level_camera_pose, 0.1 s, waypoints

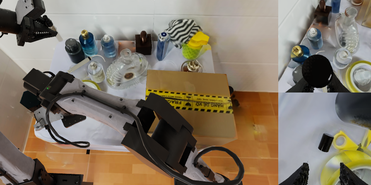R -229 618 218, -22 97 13, -45 -22 86, 39. L -263 445 415, 71 64 29, 33 7 -94, 17. Camera 678, -1 90 43, 100 1 0
R443655304478597513455478586039 L434611354571564529533507406017

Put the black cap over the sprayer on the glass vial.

R441657305478596514454477586039 L434611354572563530533508406003
